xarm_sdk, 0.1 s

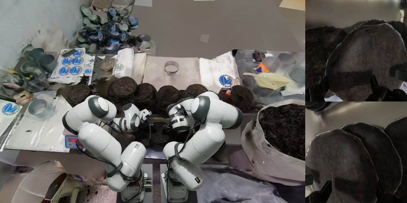R 319 -107 130, 7 46 -88, -17 -87 -47, 80. L 338 22 129, -12 -44 -89, -14 -88 45, 77. Camera -189 16 1408, 53 -1 -85, -1 -100 0
right.set_servo_cartesian([319.0, -106.7, 129.7, -152.2, 0.9, -10.5])
right.set_gripper_position(755)
left.set_servo_cartesian([338.4, 22.4, 128.6, 153.0, 2.6, -10.5])
left.set_gripper_position(727)

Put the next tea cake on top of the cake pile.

right.set_servo_cartesian([332.8, -74.7, 123.3, -148.2, 1.5, -9.1])
right.set_gripper_position(751)
left.set_servo_cartesian([347.0, -8.7, 123.8, 149.8, 0.4, -11.4])
left.set_gripper_position(726)
